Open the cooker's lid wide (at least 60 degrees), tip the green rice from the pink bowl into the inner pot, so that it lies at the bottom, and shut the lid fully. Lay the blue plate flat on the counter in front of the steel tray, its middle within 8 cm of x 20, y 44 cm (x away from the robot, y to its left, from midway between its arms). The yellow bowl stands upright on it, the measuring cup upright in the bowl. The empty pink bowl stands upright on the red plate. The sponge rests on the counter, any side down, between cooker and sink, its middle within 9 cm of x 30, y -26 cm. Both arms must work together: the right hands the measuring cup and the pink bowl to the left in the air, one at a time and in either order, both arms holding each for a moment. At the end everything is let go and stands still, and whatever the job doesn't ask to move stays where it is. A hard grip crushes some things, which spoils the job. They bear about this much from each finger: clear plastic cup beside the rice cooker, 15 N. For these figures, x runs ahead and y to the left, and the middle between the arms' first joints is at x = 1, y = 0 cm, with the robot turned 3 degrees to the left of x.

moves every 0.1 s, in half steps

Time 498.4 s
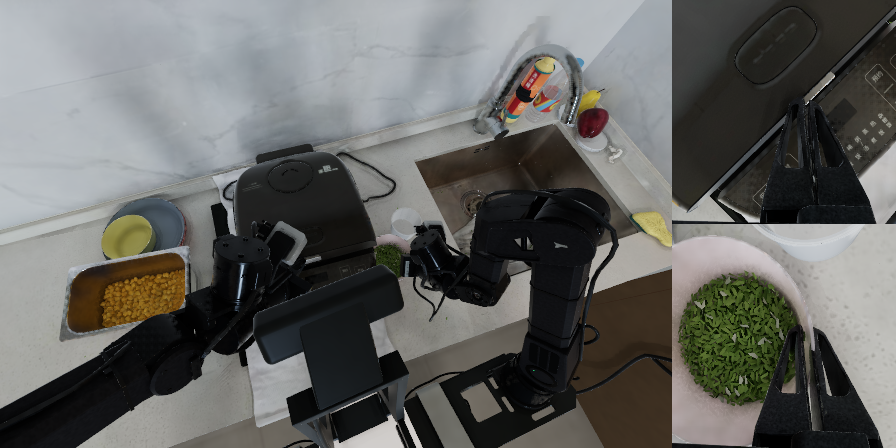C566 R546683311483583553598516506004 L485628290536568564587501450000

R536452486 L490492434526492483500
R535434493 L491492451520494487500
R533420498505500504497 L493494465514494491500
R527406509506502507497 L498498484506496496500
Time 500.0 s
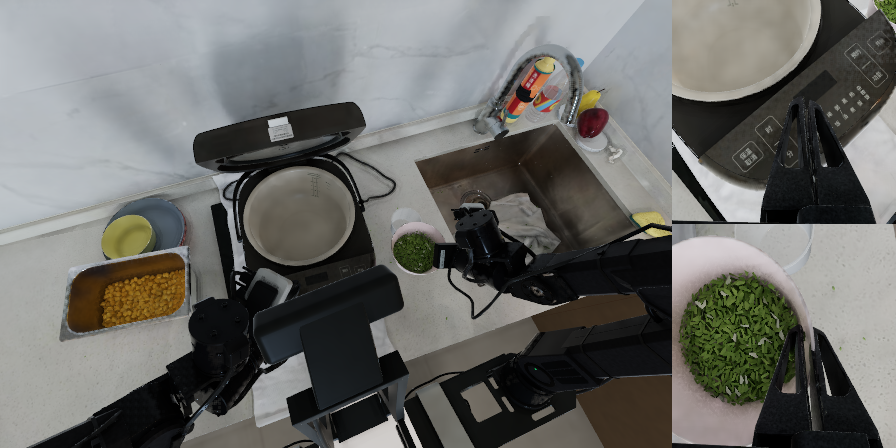C566 R556660310482582554598517507004 L483627281538557573589500454000

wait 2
R497490503500494500497 L497490514505500498500
R496478505501488498497 L493480527508498497500
R494454510503480499497 L481458557516496493500
R491436516503472499497 L476438581523494490500
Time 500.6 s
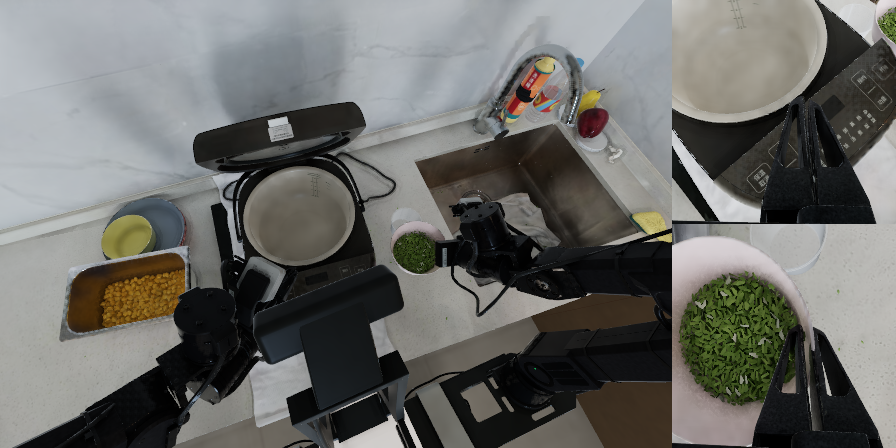C566 R555657310479583551598515516004 L482623285539552576589500454000

R489420522505470498497 L470426596527490487500
R491414522507470499497 L471430598526492489500
R489414522504466500497 L470430602526492489500
R492416520505468498497 L470430602526492489500
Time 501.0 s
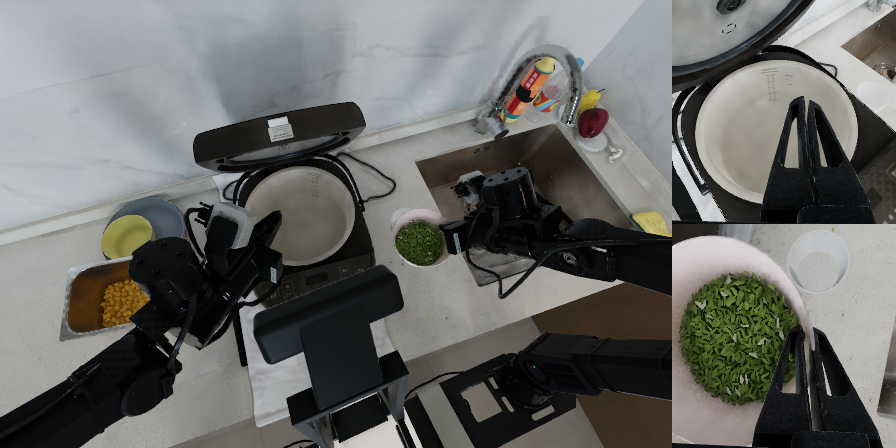C566 R552640314466582545589513543004 L477606306539531587591499459000

R487424521503468497497 L473436595521492491500
R480432518503466497497 L474442587515494495500
R461452517501468496497 L479450575510498497500
R445472513500468494497 L479458569
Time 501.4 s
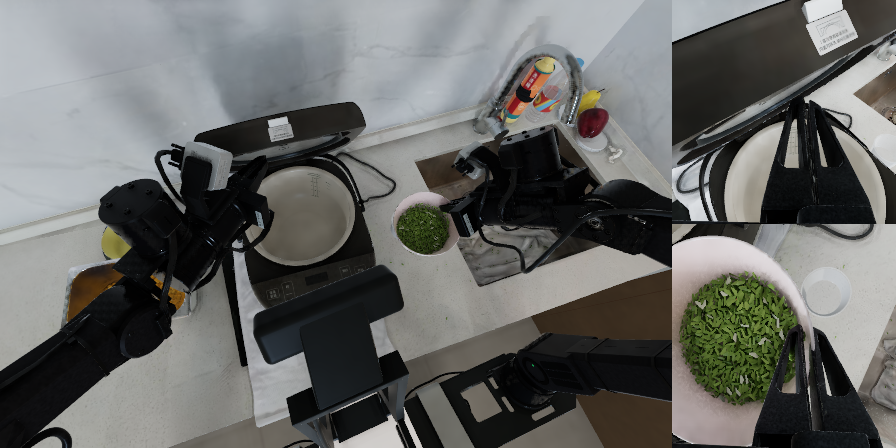C566 R547627317458581540577509563004 L473595321538520590592499462000

R427490505498462495497 L480466565
R418498502498460495497 L480468565
R416502501498460495497 L482472562
R414504500497460492497 L483476560
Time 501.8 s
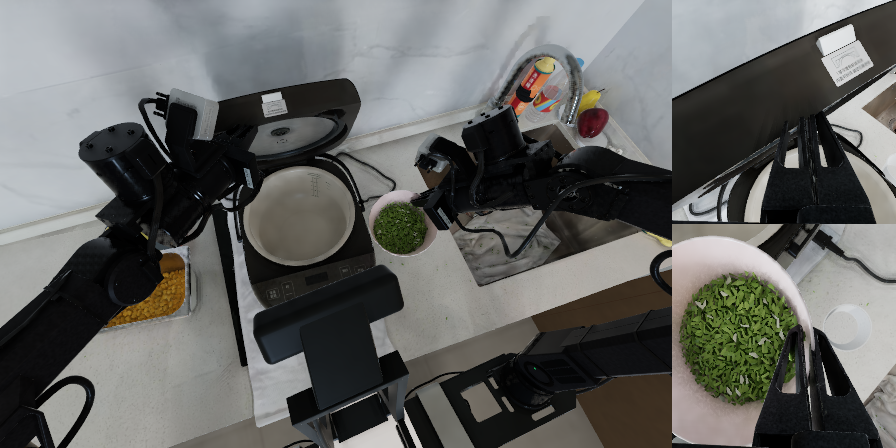C566 R535624318452582531561506579004 L470589331538520590592499462000

R418504502497462492497 L487486544
R419506502496464494497 L489492532
R439510502498474495497 L493500517
R456512497498482495497 L496502509
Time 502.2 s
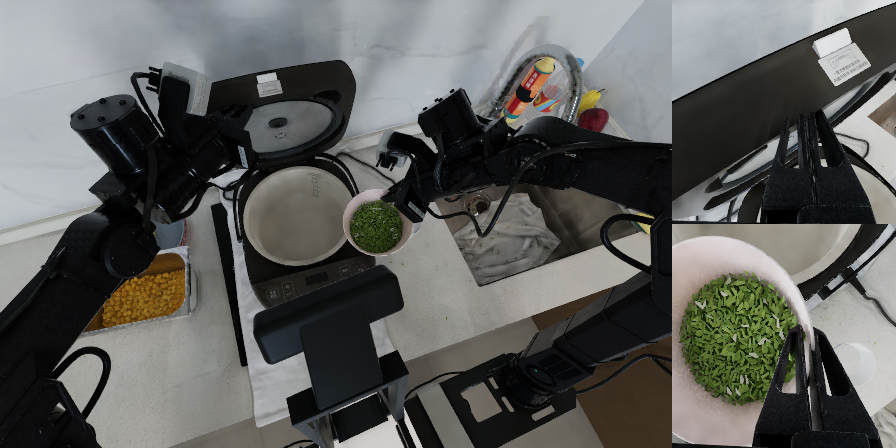C566 R521623319448583521542503590004 L468586337537519591592499462000

R478512496495490496497 L499506504
R489508496496494499497 L499506502
R497508497 L501506503
R499506497 L499506502
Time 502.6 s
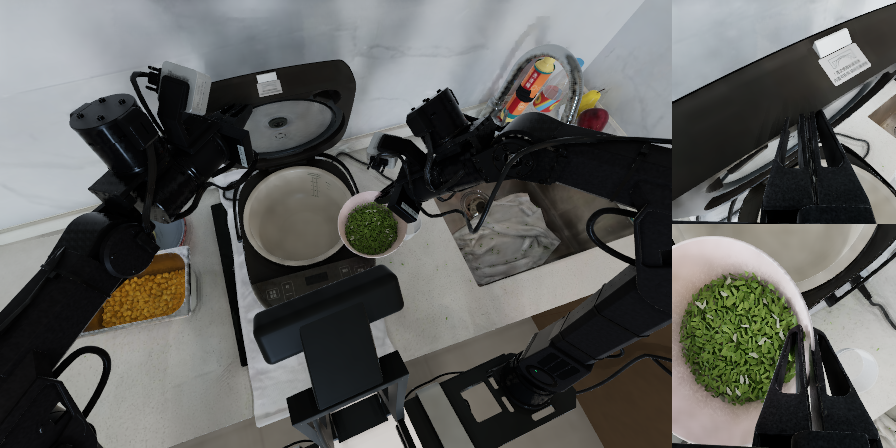C566 R518624319449584518538504592004 L468586337537520591592499462000

R499506497 L501506503
R500506496 L499504502
hold
hold
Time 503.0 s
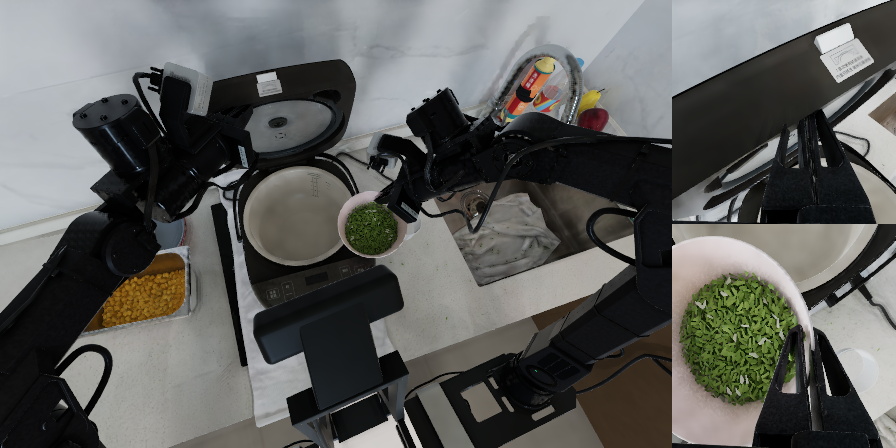C566 R518624319449584518538504592004 L468587338538520590592499462000

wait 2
R491498507506498496497 L488504487
R481496514511494494497 L476508473
R458492530521486491497 L448516442
R442490542529480488497 L427512419
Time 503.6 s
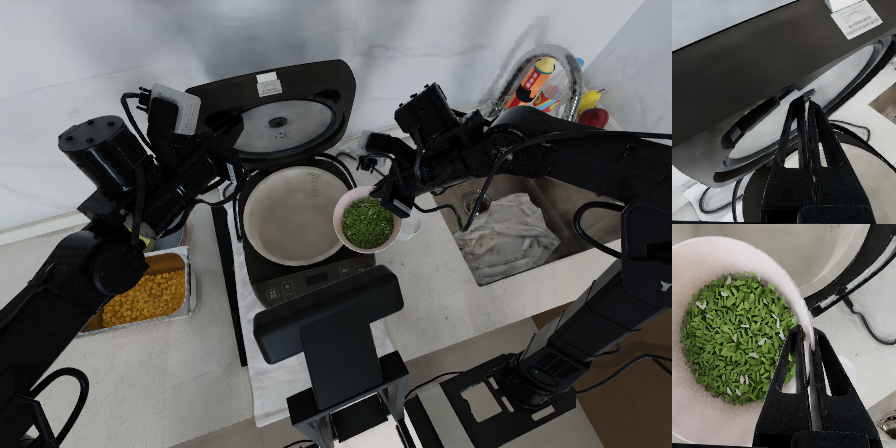C566 R514622323452584524532491594004 L462590331539521590592499461000

R429492547534478485497 L414526418495492502514
R425496548535478484497 L415542427490488504508
R425496541535478484497 L421562456483482506507
R428496536537478483497 L423576476475476507500
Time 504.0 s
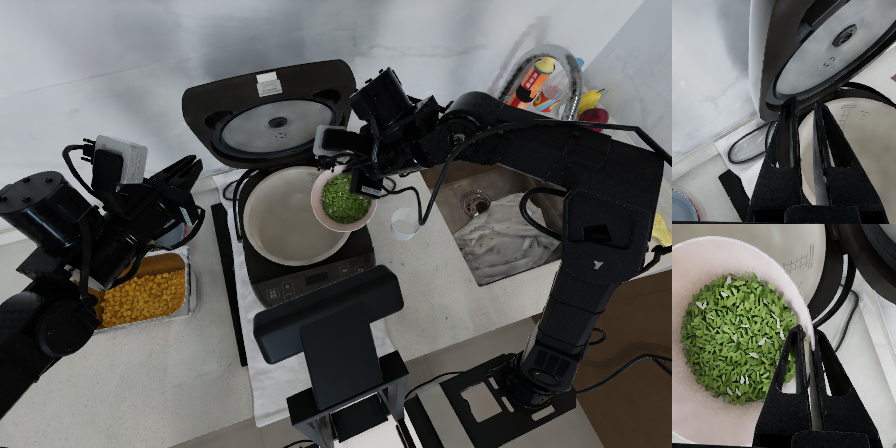C566 R502619332457581539515464592004 L446598320530529591595500469008

R433496527537480483497 L426582490470472510506
R435496522537480483497 L428584493470472510505
R438494516539482483497 L431582496470472510508
R441494513539482483497 L431590496468472509505
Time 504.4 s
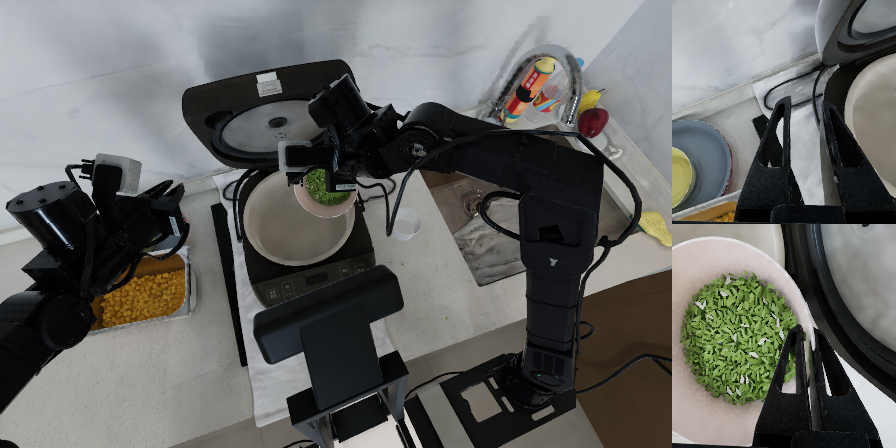C566 R491617337461574555496439579004 L432614319510548587599503488017

R446494506537484483497 L431590496470472510508
R451494504537486483497 L429584495470472510505
R455494499537486483497 L438584499470472510500
R460498497537488483497 L447584503471472512500
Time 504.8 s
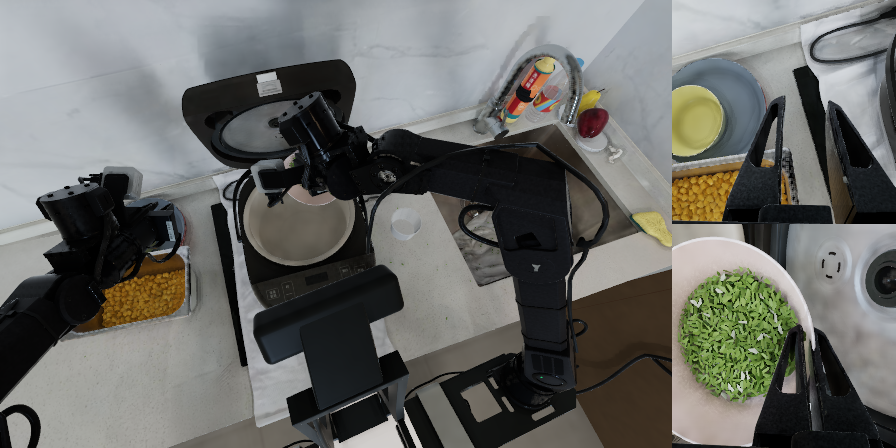C566 R483615339464561570479421558004 L419630318489565576599510506023

R468500494535492484497 L468586511473474513500
R474500490534492485497 L481588514473474513500
R479500487534494485497 L494588519473474513500
R484500485534496485497 L503588520473476513500
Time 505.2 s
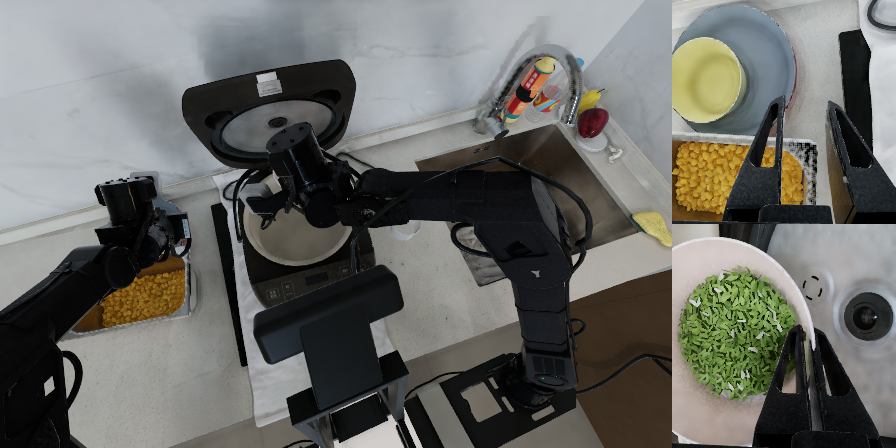C566 R478615338467547582466413536004 L414647320469575558595522523023

R485500483533496487497 L502586522473476513500
R486500481533498487497 L499584523476478512500
R488504480533500487497 L493580529484484509500
R490506477533500487497 L483576532489490506500
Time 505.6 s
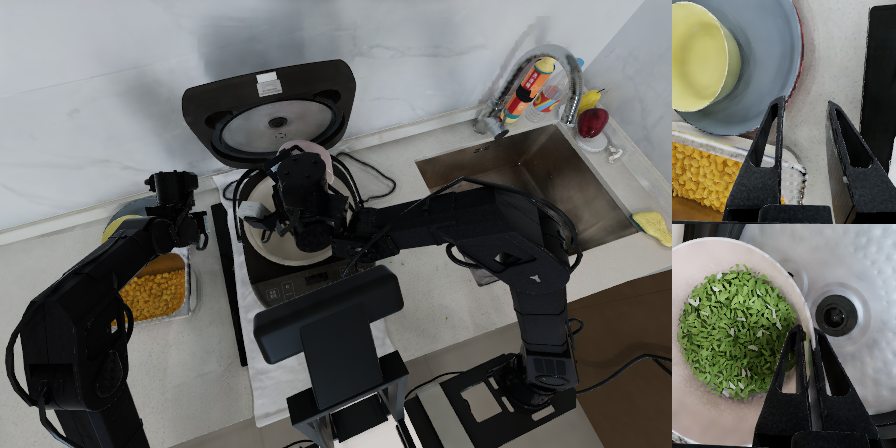C566 R476613335469528591456411513004 L413663325457580542589533531023

R491512475531502487497 L472568532494494504500
R490512477530502488497 L464562531
R490514481523502492497 L470546522
R493516484513500494497 L480530518
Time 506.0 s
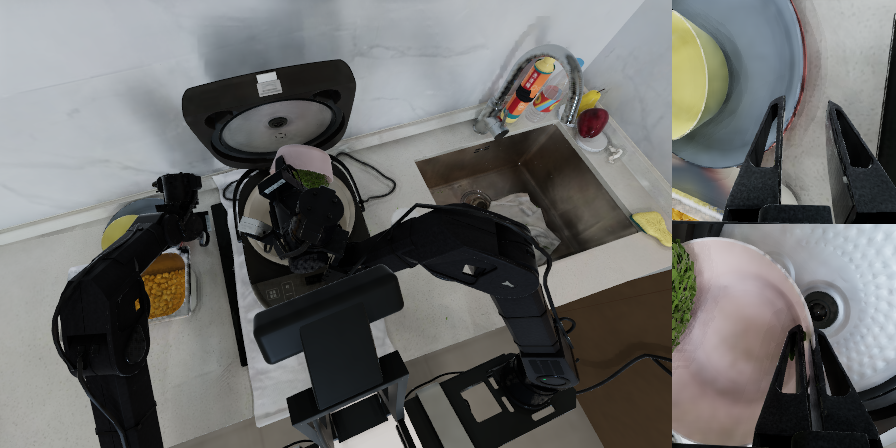C566 R475613332472512595450414496004 L407675329455580539588535532023

R494512489506500496497 L491512512
R498506495 L497500507
R499504497 L500498504
hold
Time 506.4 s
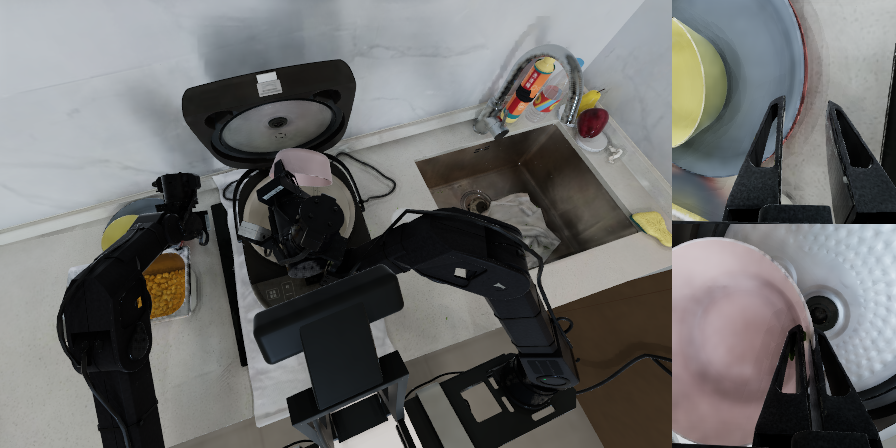C566 R475614331472511595449414495004 L406675330454580539588534532023

hold
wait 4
R502498501493500506497 L499504502
R502496501486498509497 L496508505
R505490504474496516497 L491516512
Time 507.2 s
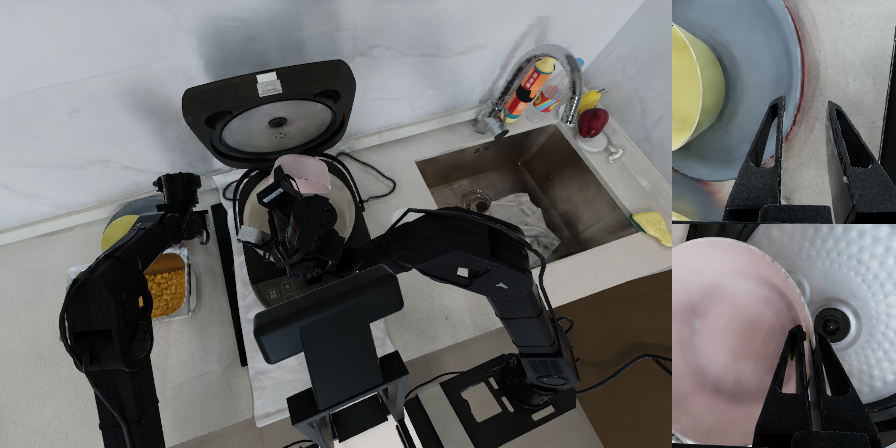C566 R474618330470518594451413501004 L406676331455580540588534532023

R512474507466498525497 L486524514
R518464509460502529497 L481528514
R520462508459504533497 L482528512
R522468504459510533497 L485522511
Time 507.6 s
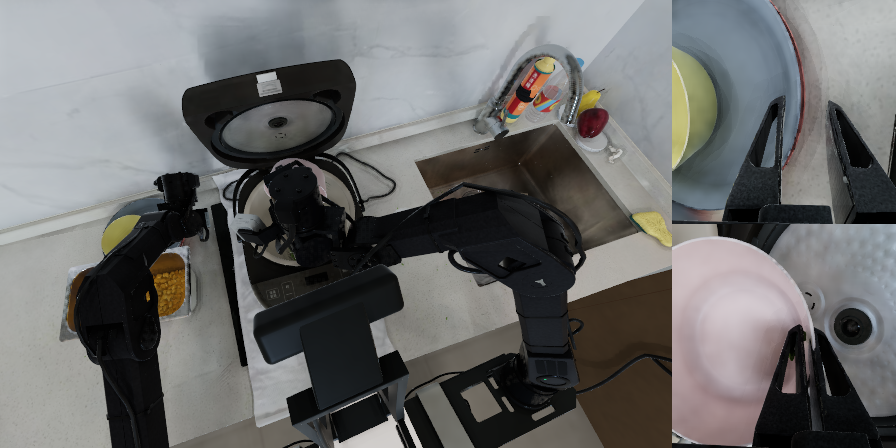C566 R475616329465538586471409529004 L404681335454579540588534533023

R525476503457514532497 L486520507
R520480497457516532497 L490514504
R520484497457518532497 L491510501
R517488494458518530497 L496504500
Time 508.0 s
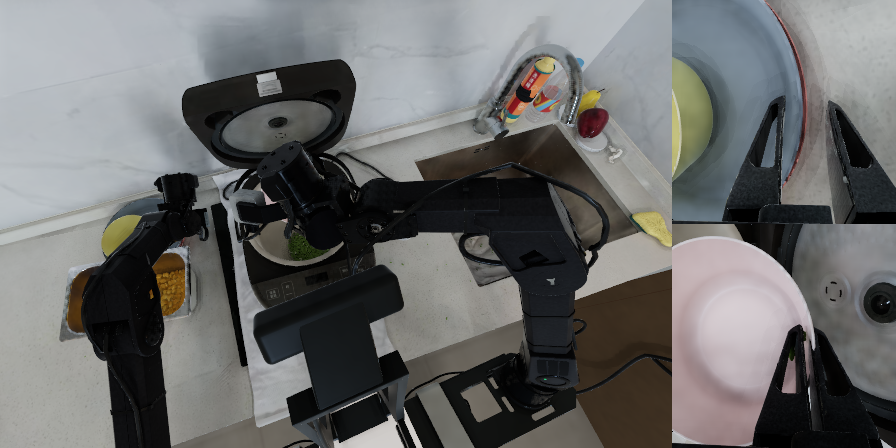C566 R478614327463555575497419559004 L402683336454579540588534533023

R516492491457518528497
R506502481455518525497
R498512473454516523497
R489528463454514518497 L499502497
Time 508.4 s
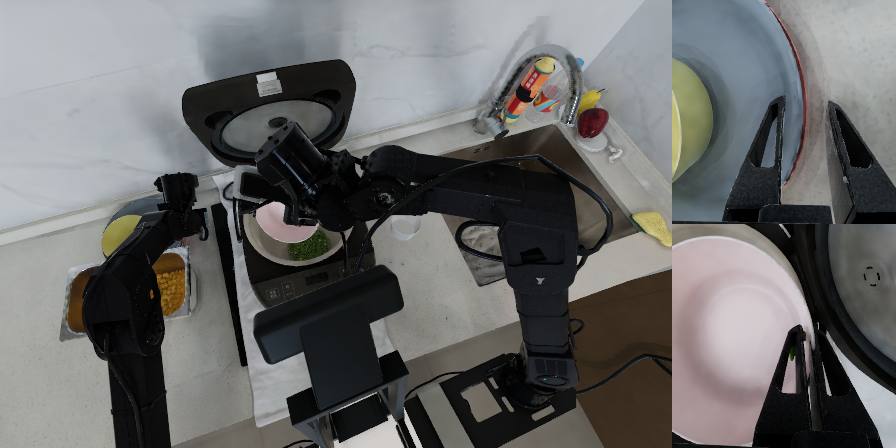C566 R479614323459568561518440578004 L402683336454579540588534533023

R487532458453514516497
R484532455453514516497
R482532454452514517497
R484532455454514518497
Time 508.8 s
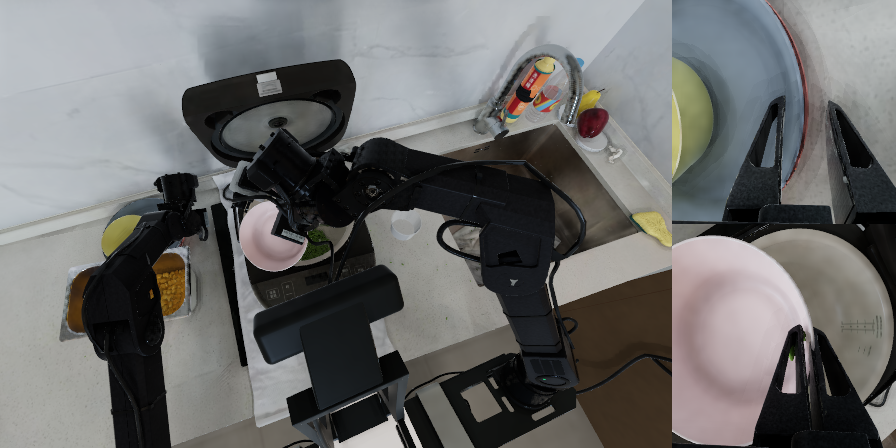C566 R476620312453581537534478591004 L402683336454580540588534533023

R485530455454514518497
R489528457455512516497
R491524464457514515497
R496514477469512513497
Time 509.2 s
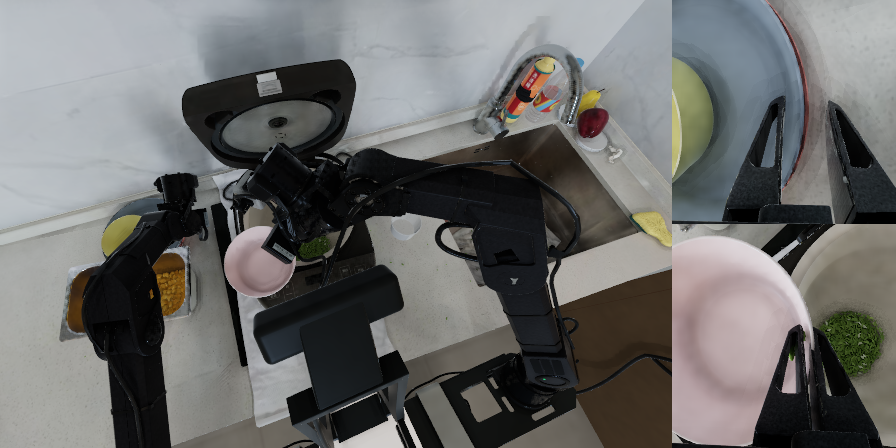C566 R472627302447583515542511590004 L402683336454580540588534533023

R499508487479508509497
R503500497491506505497
R504494506
R504494506
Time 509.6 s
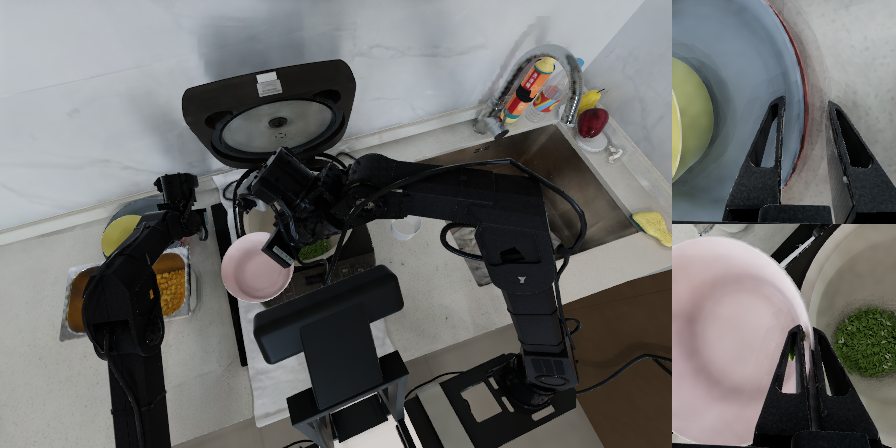C566 R472628300445583511544518588004 L402683336454580540588534533023

R504494506
R504494506
R504494506
R502496505
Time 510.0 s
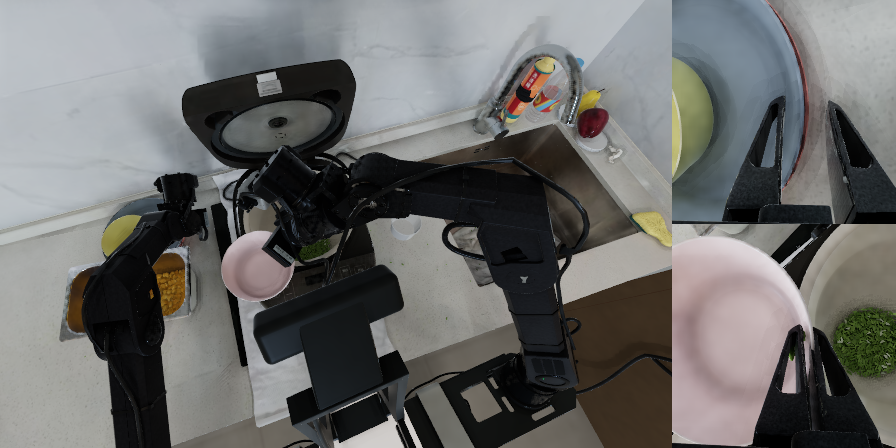C566 R472628301444582511544518588004 L402683336454580540588534533023

R501498503
hold
hold
L500500500500500500477
L500500500500500500477
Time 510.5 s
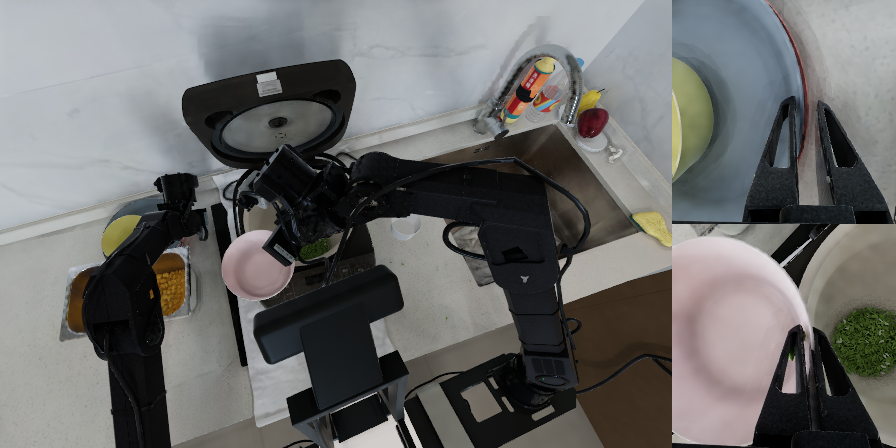C566 R472628301444582511544518588004 L402683336454580540588534533007

L500500500500500500489
hold
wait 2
L504498501
L508498501
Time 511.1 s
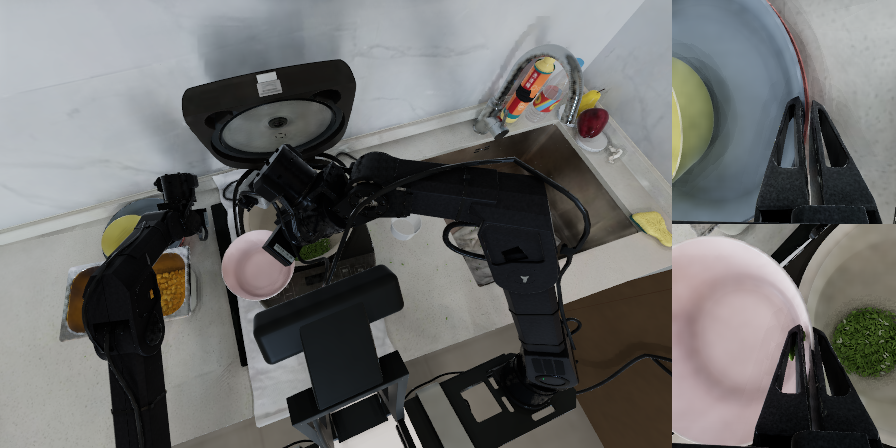C566 R472628301444582511544518588004 L402683336454580540588534533004

L508496501501500503497
L506494500502500505497
L511488500503500510497
L513484499503500514497
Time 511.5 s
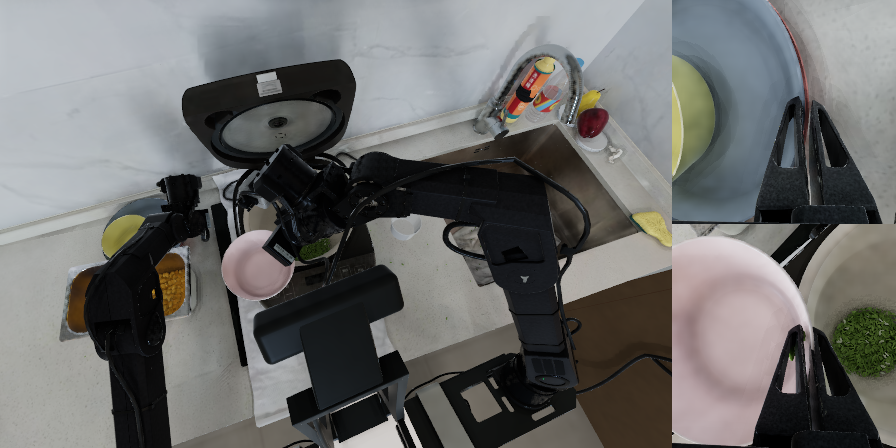C566 R472628301444582511544518588004 L402683335450577540586538533004

L515478500506500517497
L515474500506500517497
L514472501506500517497
L514472503508500518497
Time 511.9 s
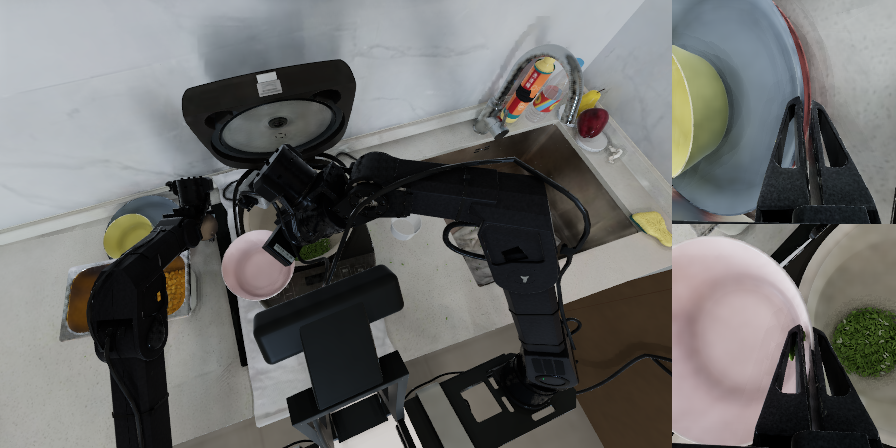C566 R472628301444582511544518588004 L404680335441570541581548534003

L512468507512500518497
L510462513516498515497
L508452518522498511497
L504446523527500509497
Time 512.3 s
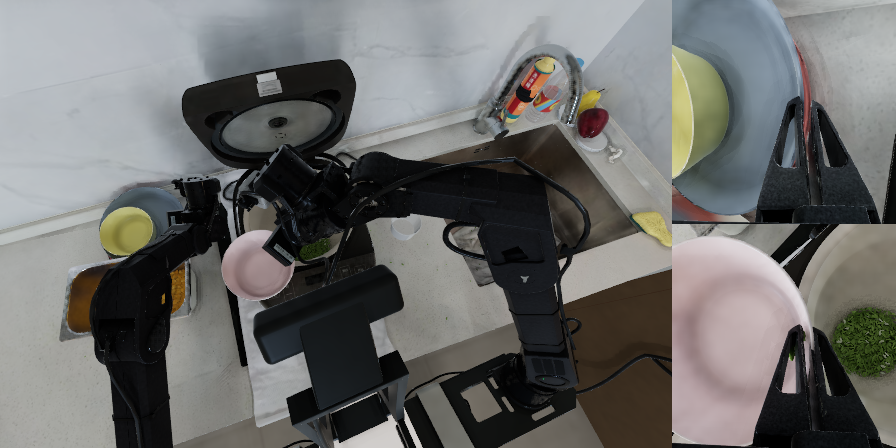C566 R472628301444582511544518588004 L406675338435560548576551540003

L501438520527500509497
L499436513525500508497
L501430507517500505497
L501424503511498504497
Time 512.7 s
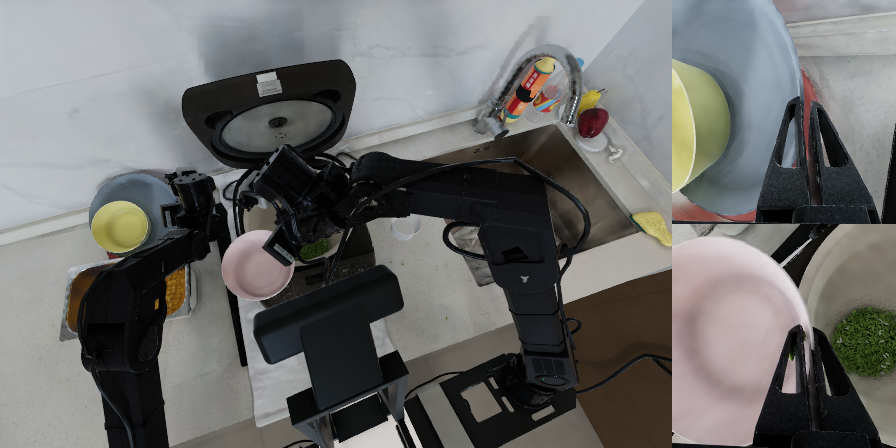C566 R472628301444582511544518588004 L405665339433551554574549545003

L498418499506498502497
L498414499
L498416482499500497497
L499422465493500497497
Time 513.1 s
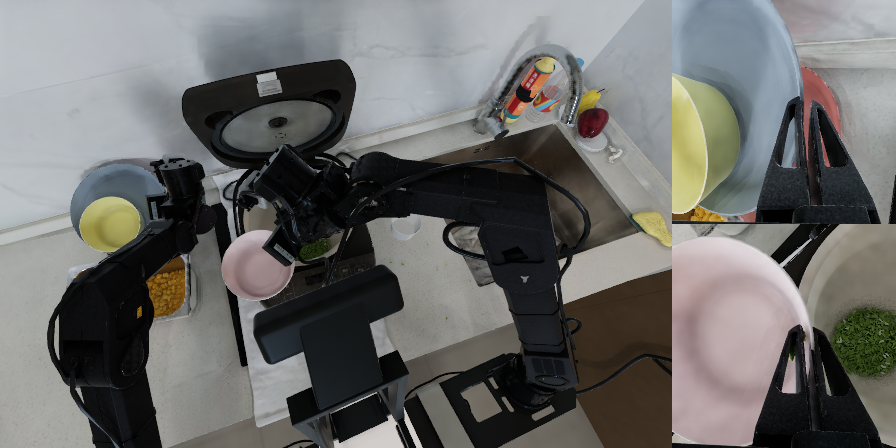C566 R472628301444582511544518588004 L405653337434552553575550544003

L503444434485500494497
L505464412481498493497
L510488390475500492497
L512498384475500492497
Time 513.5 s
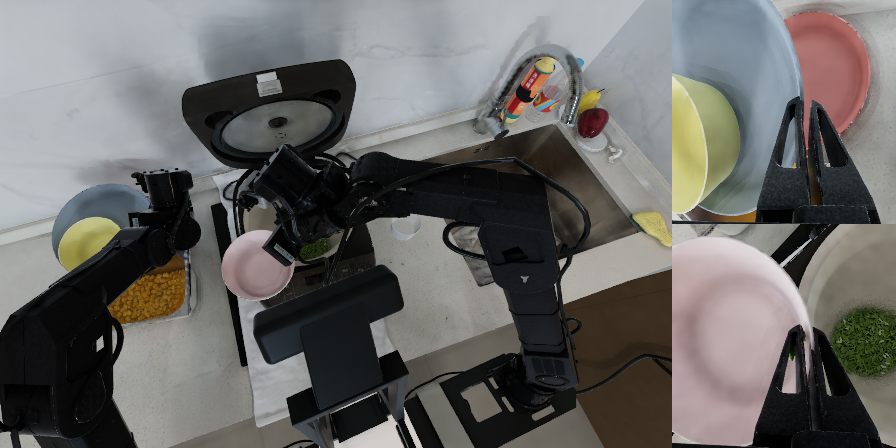C566 R472628301444582511544518588004 L405648320436563544577552537003

L515502377481496493497
L515502375487494495497
L517504371490494498497
L518506369492492499497
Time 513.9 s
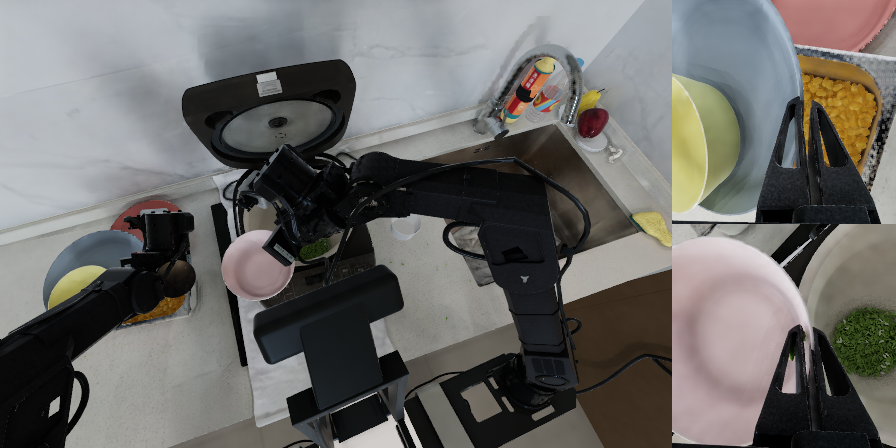C566 R472628301444582511544518588004 L408650296437569535577552536003

L520508370494492500497
L519508372494494500497
L519510372494494500497
L517512371494492500497
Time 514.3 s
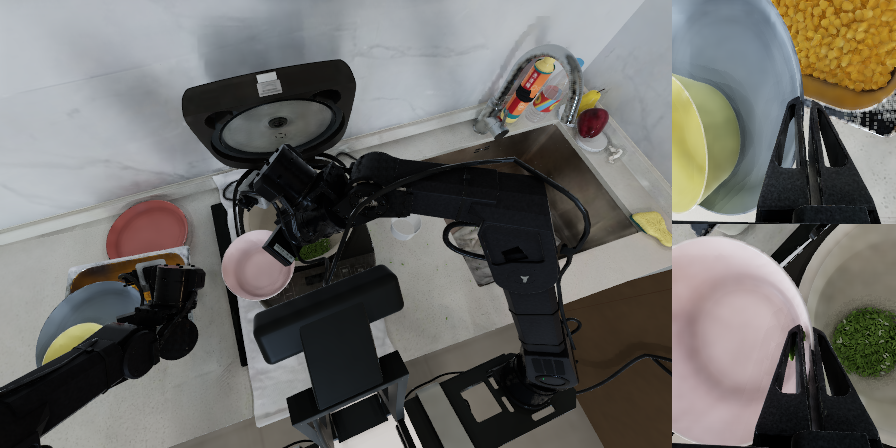C566 R472628301444582511544518588004 L412653272436571528576552539003

L514528383494492500497
L510542394494494500497
L505564418496494500497
L502576436499494502497
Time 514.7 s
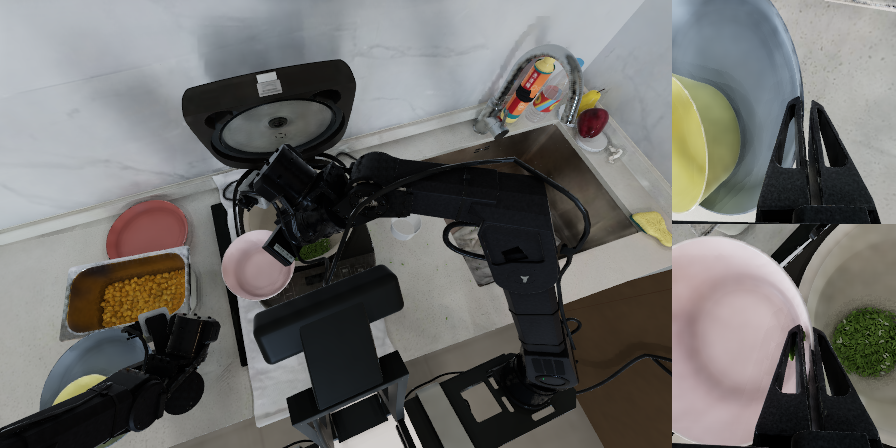C566 R472628301444582511544518588004 L414662254436573523574552543003

L499584459
L499586470
L498564482
L497544486
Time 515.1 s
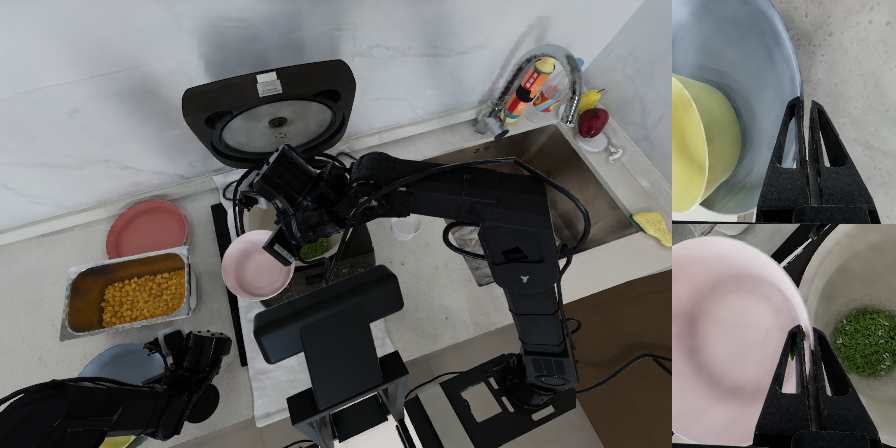C566 R472628301444582511544518588004 L414677249435573522574553543003

L498520495
L497506497
hold
hold
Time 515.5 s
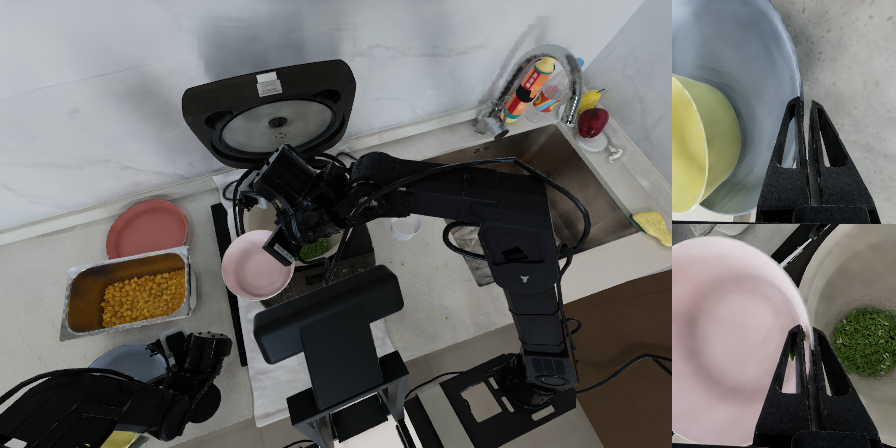C566 R472628301444582511544518588004 L414678249435573522573553543003

hold
hold
L500502500
L499508502
L500518504503498499497
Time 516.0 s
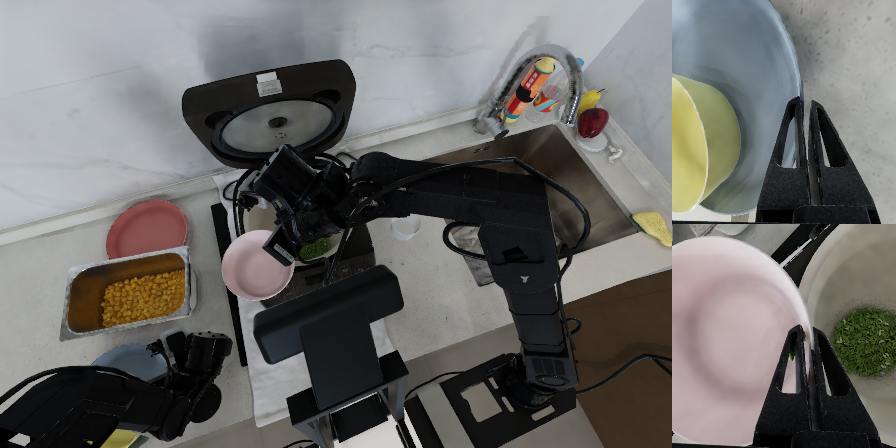C566 R472628301444582511544518588004 L414679249435572523573552544003

L503524503
L502526501
L500522500
L501516498
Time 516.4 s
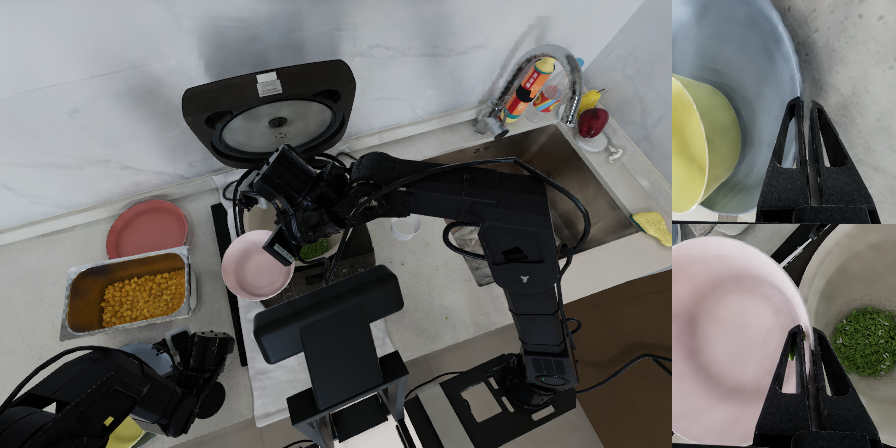C566 R472628301444582511544518588004 L414683250435572523573552544003

L501510498
L501506498
hold
L500502500501500498521
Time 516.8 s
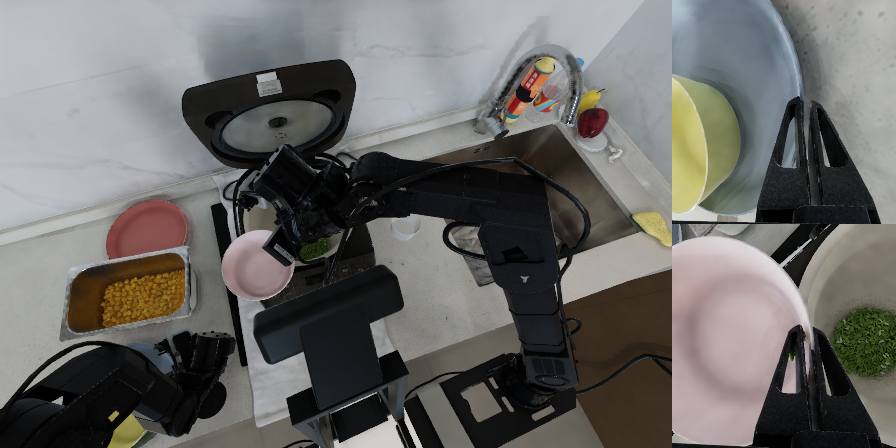C566 R472628301444582511544518588004 L414684250435572523573552544005

L500502500501500498521
L500502500500500500516
hold
hold
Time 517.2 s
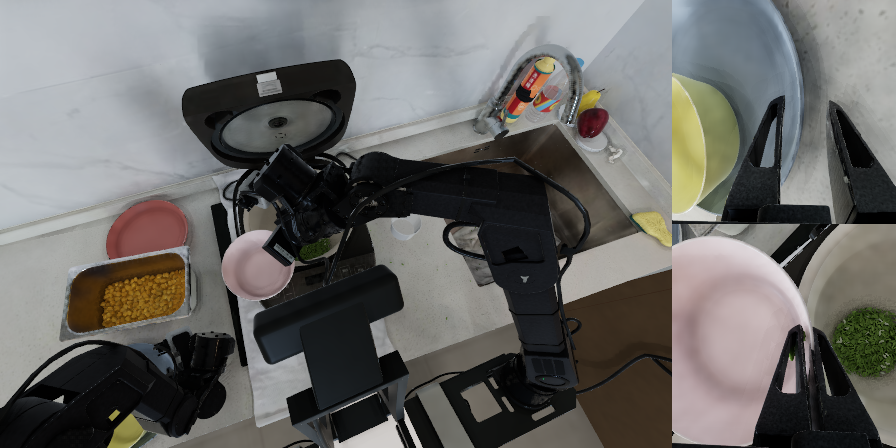C566 R472628301444582511544518588004 L414684250435572523573552544023

hold
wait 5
L507490499
L512482496
L526462500501504498500
